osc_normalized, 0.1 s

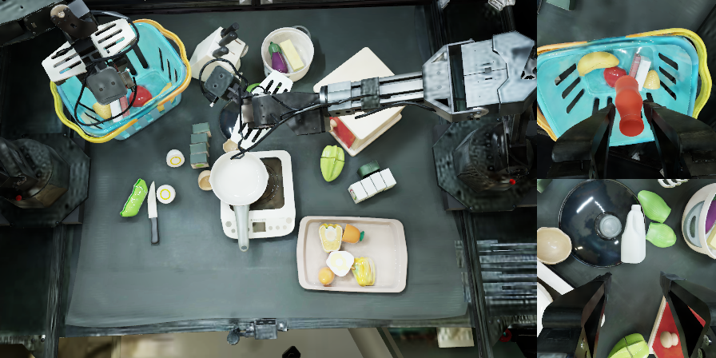R 108 -8 94, 40 3 -92, 75 -58 31, 46. L 141 270 202, -2 -1 -100, -51 86 0, 27. Camera -257 -11 935, 26 0 -97, -3 -100 0

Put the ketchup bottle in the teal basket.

[-0.002, 0.005, 0.004, 0.010, 0.006, 0.006, -0.50, -0.001, -0.004, -0.036, 0.000, 0.000, 0.000, 1.00]
